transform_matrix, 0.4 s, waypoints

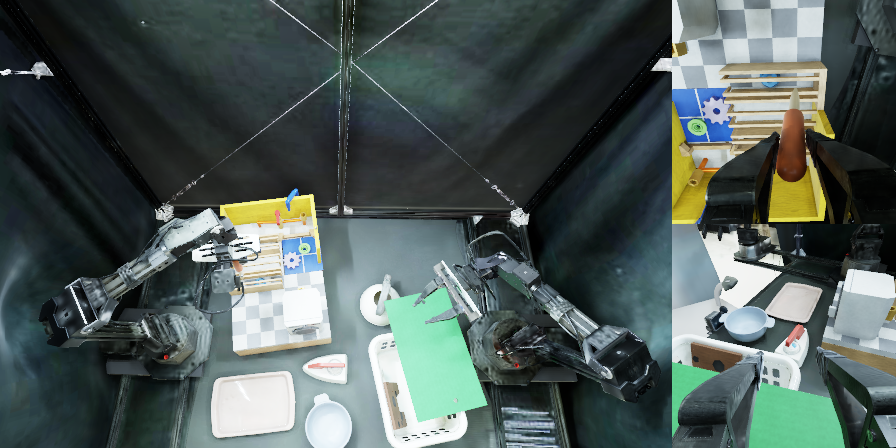R 35 -194 268, -48 84 -24, 87 50 1, 40. L 150 261 275, -5 -1 -100, -17 99 0, 20. Camera -218 11 1244, 44 0 -90, 2 -100 0
right matrix: -0.134 0.866 -0.482 0.035 0.205 0.500 0.841 -0.194 0.970 0.014 -0.245 0.268; gripper: 0.040
left matrix: -0.984 -0.171 -0.050 0.150 -0.170 0.985 -0.013 0.261 0.051 -0.004 -0.999 0.275; gripper: 0.020

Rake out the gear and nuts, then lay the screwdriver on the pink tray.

right matrix: -0.135 0.865 -0.483 0.035 0.205 0.502 0.840 -0.194 0.969 0.014 -0.245 0.268
left matrix: -0.985 -0.166 -0.045 0.149 -0.166 0.986 -0.009 0.264 0.046 -0.001 -0.999 0.274; gripper: 0.000
